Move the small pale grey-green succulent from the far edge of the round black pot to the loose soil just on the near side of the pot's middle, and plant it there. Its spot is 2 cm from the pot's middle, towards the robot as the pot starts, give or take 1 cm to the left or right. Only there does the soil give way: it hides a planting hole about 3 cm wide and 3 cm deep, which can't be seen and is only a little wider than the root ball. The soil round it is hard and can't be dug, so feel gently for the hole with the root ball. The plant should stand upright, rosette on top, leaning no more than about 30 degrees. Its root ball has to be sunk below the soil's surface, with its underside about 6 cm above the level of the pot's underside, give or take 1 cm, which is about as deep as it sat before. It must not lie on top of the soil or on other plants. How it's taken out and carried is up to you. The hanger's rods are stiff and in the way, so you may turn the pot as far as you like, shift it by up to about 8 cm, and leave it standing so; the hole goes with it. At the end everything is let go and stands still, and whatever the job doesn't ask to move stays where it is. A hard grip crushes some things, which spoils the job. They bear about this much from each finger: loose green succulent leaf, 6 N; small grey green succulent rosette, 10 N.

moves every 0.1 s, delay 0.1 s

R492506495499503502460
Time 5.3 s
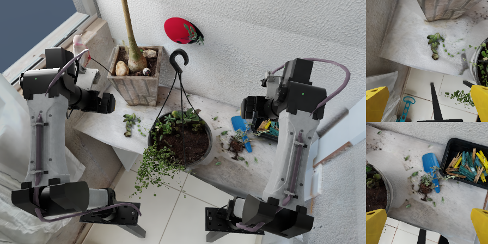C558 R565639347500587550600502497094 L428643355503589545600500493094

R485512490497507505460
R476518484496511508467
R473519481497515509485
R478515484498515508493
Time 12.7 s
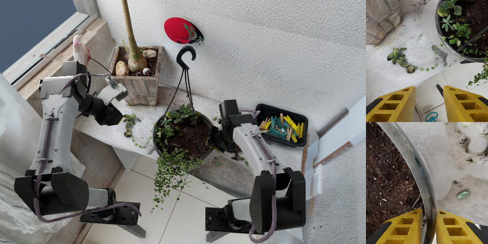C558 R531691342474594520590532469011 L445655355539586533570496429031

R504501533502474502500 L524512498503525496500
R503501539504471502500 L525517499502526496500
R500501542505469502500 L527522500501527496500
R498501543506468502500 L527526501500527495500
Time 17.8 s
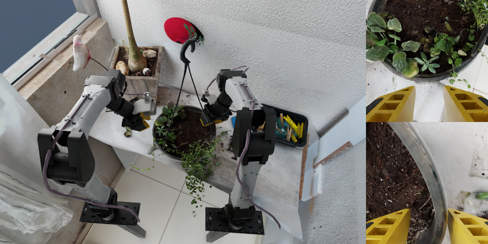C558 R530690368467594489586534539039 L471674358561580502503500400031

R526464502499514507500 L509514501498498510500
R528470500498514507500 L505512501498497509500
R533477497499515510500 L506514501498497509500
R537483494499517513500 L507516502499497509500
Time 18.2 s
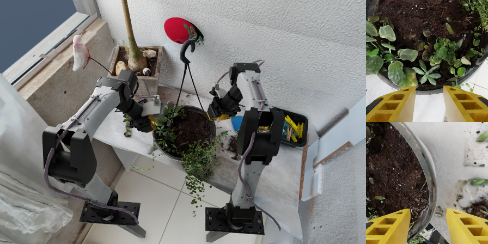C558 R536681368458590491586543529039 L476677358555583501502500400031

R542488489498519515500 L508518502499497508500
R542492483497519516500 L506519501498497507500
R535492482497518517500 L503518501498496505500
R529490483498516516500 L502517501498497504500
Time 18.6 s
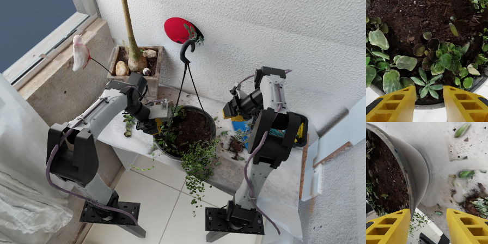C558 R549680368442581500581558512039 L481681358551586502501501400031

R519489485498512512500 L500512501498497503500
R515489486498511511500 L500511501499498503500
R513490486497511510500 L500509502500498503500
R514492486497511510500 L500509501499498503500
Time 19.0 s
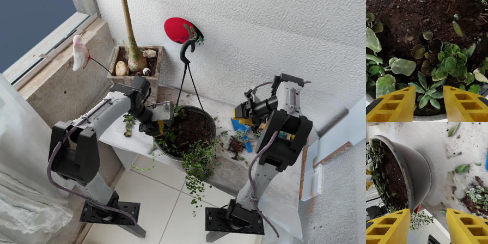C558 R556679365430571508572570502039 L482685358551586501502500400031

R512493487497509507500 L499508501499498503500
R509493487496508507500 L498507501499498502500
R507494487496508507500 L498507501
R509495487495509507500 L498507502
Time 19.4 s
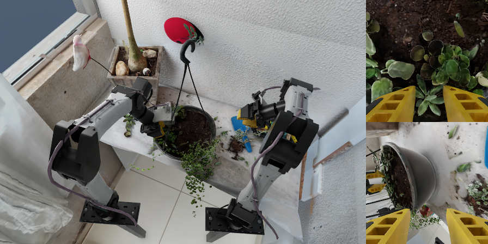C558 R559677364425564515565576497039 L483687358550586501503500400031

R510496487495509507500 L499507501
R509495488495508507500 L499506501
R506496488495506505500 L499505501
R504498489495504503500 L498504501
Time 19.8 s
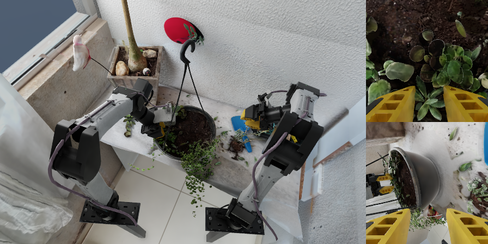C558 R562676363421558520558581493039 L483688358550586501503500400031

R502500489494503502500 L498503501
R502501489494503501500 L498503501
R502502489494503500500 L498503502
R502502489494502500500 L497502502
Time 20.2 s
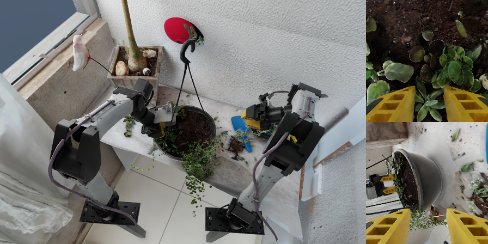C558 R562676363420556521556582493039 L483688358550587501503499400031

R503500491495502499500 L498501501
R502499494496501498500
R501499495497501498500
R501499496
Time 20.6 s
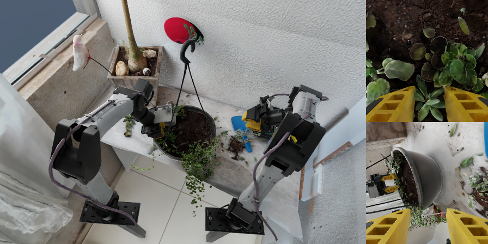C558 R562676361420556521555583488039 L483689359549587501504499400031

R501499498
R501499499
hold
hold
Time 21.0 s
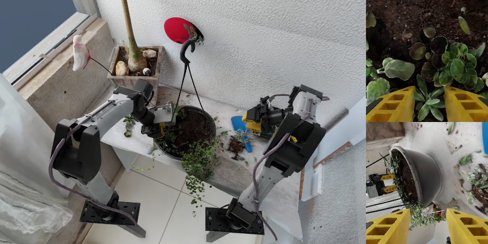C558 R563676361421558520556582487039 L483689359549587501504499400031

hold
L500497500
L501495501
L501495501
L501495501
L501495501
L501495501
L501494502
L501495502
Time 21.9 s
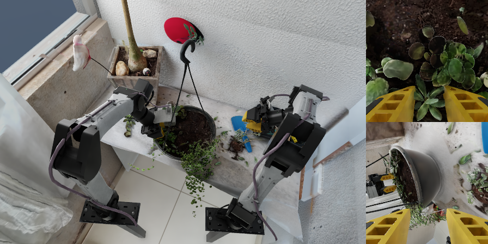C558 R563676360421558520556582487039 L482689358548587501504499400031

L500497502
hold
hold
hold
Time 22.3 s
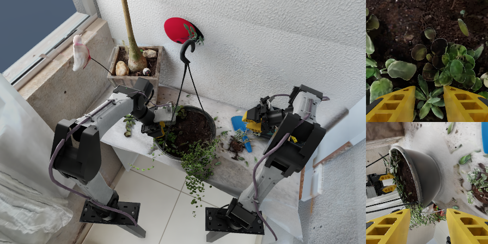C558 R563676360421558520556582487039 L483688359549587502504499400031

hold
L500500500501500500485
L500500500501500500485
L500500500500500500493
hold
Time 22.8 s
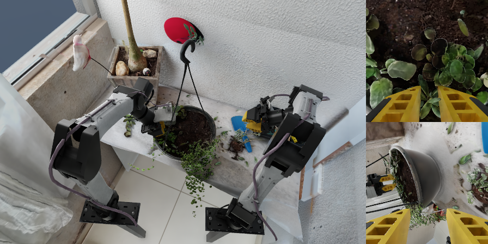C558 R563676360421558520556582487039 L483688359549587502504499400018

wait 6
L500494500
L500488500
L500475501
L500465501
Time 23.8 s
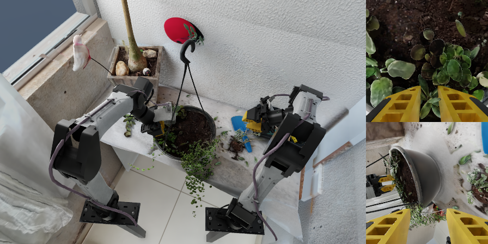C558 R563676361421558520556582487039 L483686358548588500504498400018

L498455502503494495500
L496450501504488490500
L497462499503490490500
L498476499501493492500
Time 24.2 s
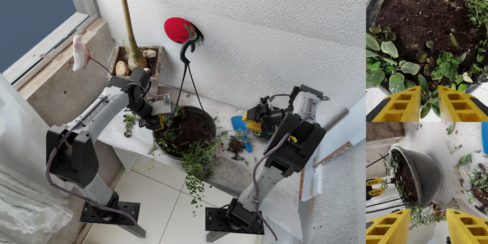C558 R563676361421558520556582487039 L482674358551586505509501400018

L500491499499496496500
L499496500498497497500
L499497500499498498500
L499497500
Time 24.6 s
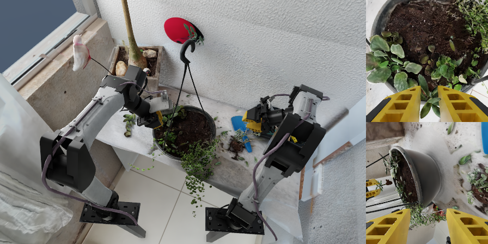C558 R563676361421558520556582487039 L482670358554584507513501401018

L499497500
L499498499
L499498499
L500498499
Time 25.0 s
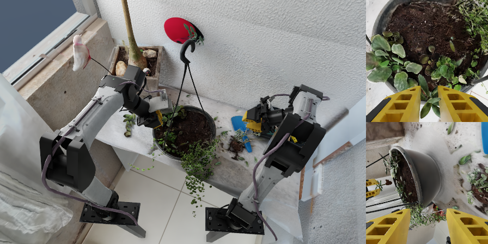C558 R563676361421558520556582487039 L482670359555583507514500401018

hold
hold
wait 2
L496499498500496498500
L493498495500491496500
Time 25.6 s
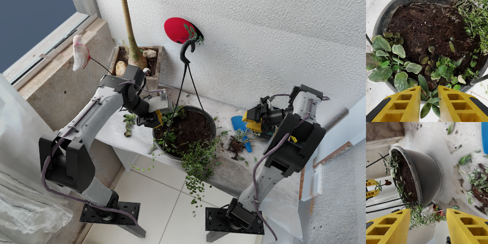C558 R563676361421558520556582487039 L482669358555583508514500401018

L490497489500485494500
L490498483498480492500
L493499475498477491500
L497500469498476491500
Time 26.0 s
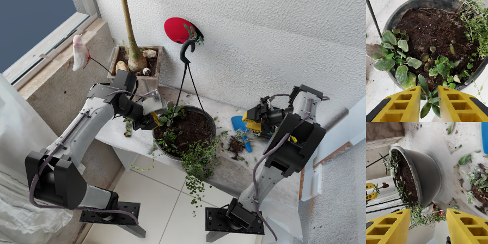C558 R563676361421558520556582487039 L479666355559578520529503404018

L504502463499476493500
L510504462499476495500
L508508472497479497500
L510512479496476499500
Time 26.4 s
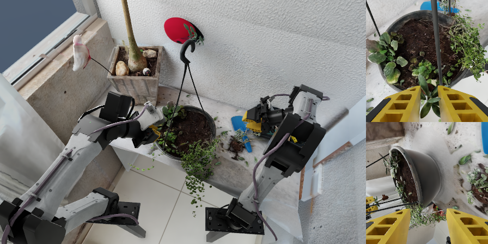C558 R563676361421558520556582487039 L480662343562570535545504411018

L515515482497474501500
L511516486498476502500
L513515496500471502500
L519517502502468503500
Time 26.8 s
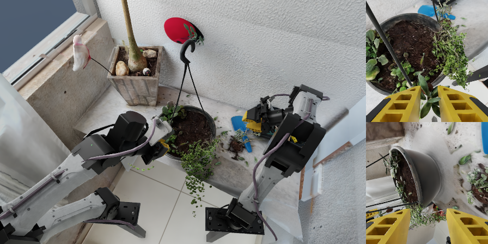C558 R563676361421558520556582487039 L488662331559568543558501418018

L515516505502471503500
L514520515502468504500
L520519520504466503500
L516511518505474502500
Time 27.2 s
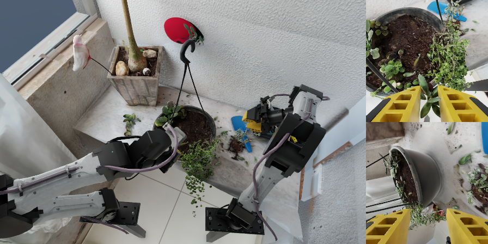C558 R563676361421558520556582487039 L497667328546571553574503432018

L514506524505473500500
L515501530504472498500
L518506533503472498500
L515511534502472499500
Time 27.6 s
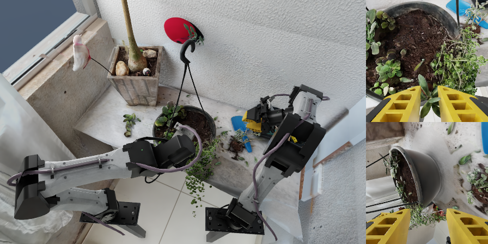C558 R563676361421558520556582487039 L502672333530573562588505452018

L511508534503473498500
L508505534504474497500
L503504535504476498500
L501503535502478498500
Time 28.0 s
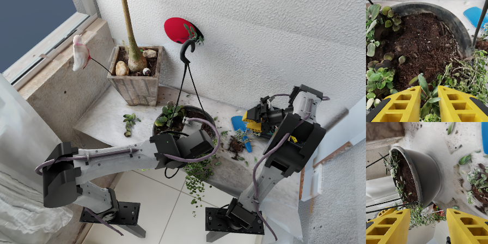C558 R563676361421558520556582487039 L508675341517574566596501474018

L499502526503484500500
L498502523502487500500
L498503521500489501500
L498503523500490501500
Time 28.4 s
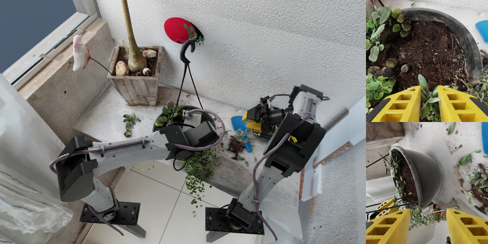C558 R563676361421558520556582487039 L508676348509574566599498489018

L499505517500492501500
L499506513500494501500
L499506513499495501500
L499506514499495502500
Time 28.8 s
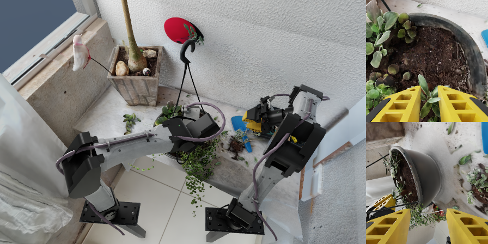C558 R563676361421558520556582487039 L508676353506576565600496496018

L499506514499495502500
L500506513499495502500
L500506511499496502500
L500506509500497503500
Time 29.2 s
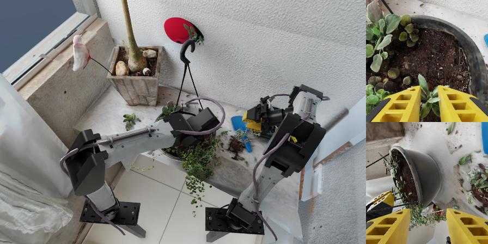C558 R563676361421558520556582487039 L508676356505577563600494500018

L500506507501498503500
L500507506501498504500
L499506506502498504500
L499506506502498504500
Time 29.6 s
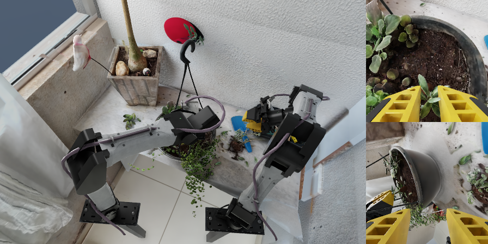C558 R563676361421558520556582487039 L508676356505578562600493501018

L499506506502498504500
L499504505502498503500
L498501504502499502500
L498498503
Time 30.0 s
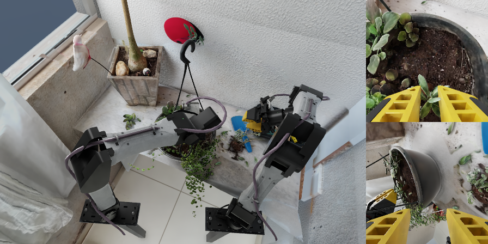C558 R563676361421558520556582487039 L508678357502578562600496502018

L499498503
L500499502
hold
hold
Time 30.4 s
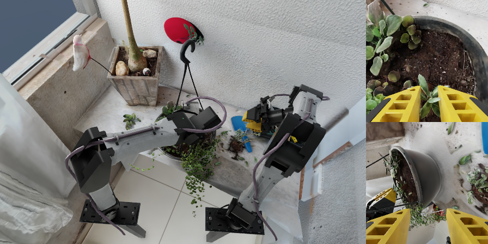C558 R563676361421558520556582487039 L508677357501577563600497502018

hold
hold
hold
L500502500
L500503500
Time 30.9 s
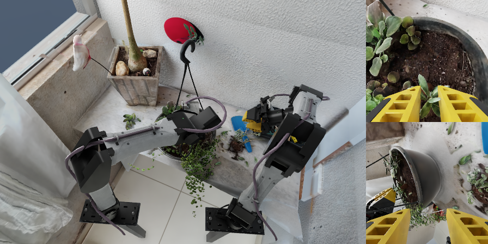C558 R563676361421558520556582487039 L508677357501577564600496502018

L500505499499500502500
L499507498
L499508498498500503500
L499508498498500503500
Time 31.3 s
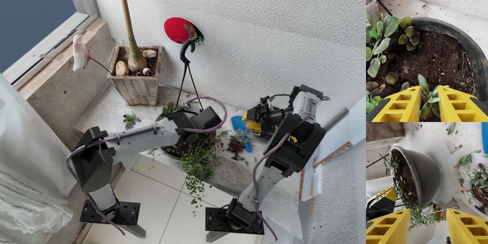C558 R563676361421558520556582487039 L508678358501577564600497502018

L499508498498500503500
L499508498498500503500
L499508498498500503500
L499509498498500503500
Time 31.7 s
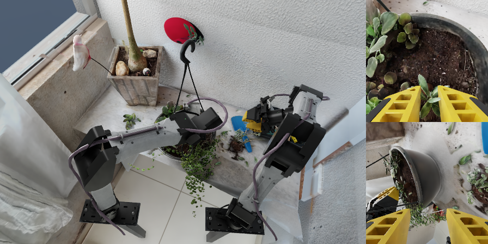C558 R563676361421558520556582487039 L508680358500578563600498502018

L499510498498500503500
L499510498498500503500
L499510498498500503500
L499510498498500503500
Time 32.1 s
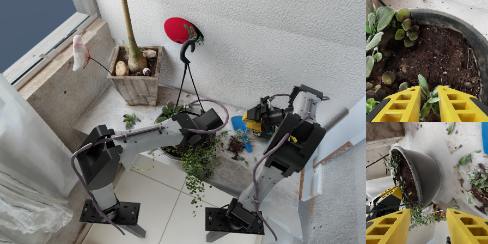C558 R563676361421558520556582487039 L508682358498579562600500502018

L498509499497500501500
L498509500497500499500
L498508500496500498500
L498510498495501497500
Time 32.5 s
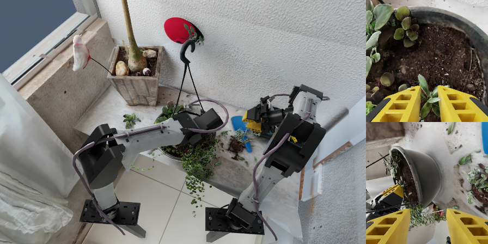C558 R563676361421558520556582487039 L508683359497579561600501503018

L498511497494501497500
L498512496494501497500
L498511495495501498500
L498510495496501499500
